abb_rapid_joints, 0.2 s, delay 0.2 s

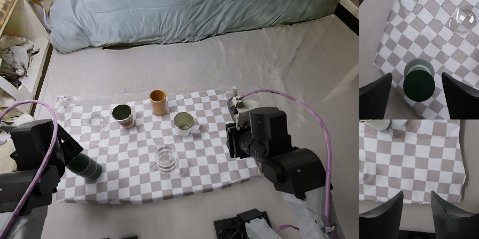R joints 6 60 76 -63 0 0, 247 -222 215, 67 7 -74, 11 -99 0, 37. L joints -2 69 81 -58 -30 -27, 292 309 231, 62 47 -63, 60 -80 0, 70. Camera 57 -17 755, 48 -8 -87, -16 -99 0
T_ROB_R: MoveAbsJ [6.5,60.4,76.4,-63.5,0.3,0.2], vmax, fine, tool0;
T_ROB_R: g_MoveTo 37.5;
T_ROB_L: MoveAbsJ [-2.3,68.8,80.5,-57.6,-29.7,-27.0], vmax, fine, tool0;
T_ROB_L: g_MoveTo 70.2;

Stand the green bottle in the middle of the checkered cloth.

T_ROB_R: MoveAbsJ [6.5,60.5,76.4,-63.5,0.3,0.2], vmax, fine, tool0;
T_ROB_R: g_MoveTo 38.3;
T_ROB_L: MoveAbsJ [-2.3,68.8,80.6,-57.7,-28.3,-25.7], vmax, fine, tool0;
T_ROB_L: g_MoveTo 66.2;
